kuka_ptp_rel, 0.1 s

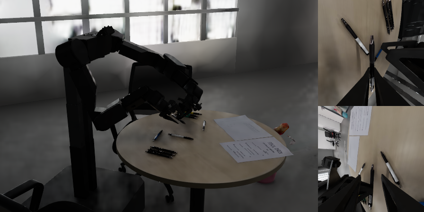R joints -22 -5 25 -99 -49 -65 41, 504 -28 108, 69 30 -66, -42 -56 -71, 48. L joints 64 -19 -84 55 111 -14 -75, 487 26 89, -35 -57 -74, -51 -55 66, 10. Camera 993 -1665 797, -32 88 -34, 94 34 0

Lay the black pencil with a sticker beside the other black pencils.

R: PTP_REL {A1 -0.28, A2 0.23, A3 0.69, A4 0.46, A5 -1.62, A6 -0.05, A7 -1.39}
R: GRIP(48.3)
L: PTP_REL {A1 -0.45, A2 -0.20, A3 0.61, A4 0.69, A5 0.98, A6 1.25, A7 0.69}
L: GRIP(4.2)
